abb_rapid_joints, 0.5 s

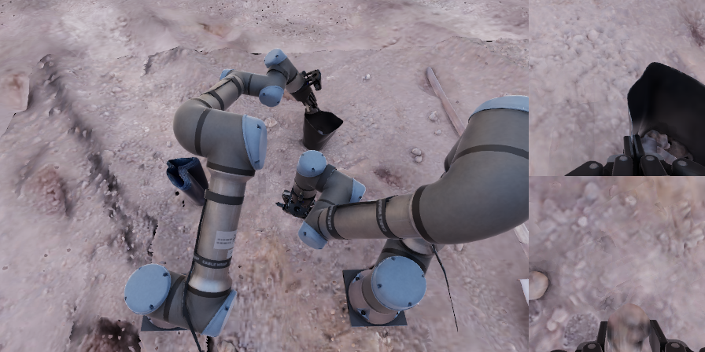R joints -35 -94 -146 -30 91 -102, 296 -105 70, 0 3 -100, 40 92 3, 39. L joints -107 -143 -62 -58 54 75, 706 -209 137, -6 -59 -81, -100 8 2, 5. Camera -143 7 1046, 52 1 -86, -2 -100 -2
T_ROB_R: MoveAbsJ [-35.0,-93.5,-145.5,-29.6,91.1,-101.7], vmax, fine, tool0;
T_ROB_R: g_MoveTo 38.9;
T_ROB_L: MoveAbsJ [-106.6,-143.0,-61.7,-57.6,54.4,74.9], vmax, fine, tool0;
T_ROB_L: g_MoveTo 4.5;

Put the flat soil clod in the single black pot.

T_ROB_R: MoveAbsJ [-53.4,-100.0,-127.3,-37.7,96.1,-135.0], vmax, fine, tool0;
T_ROB_R: g_MoveTo 0.0;
T_ROB_L: g_MoveTo 0.0;
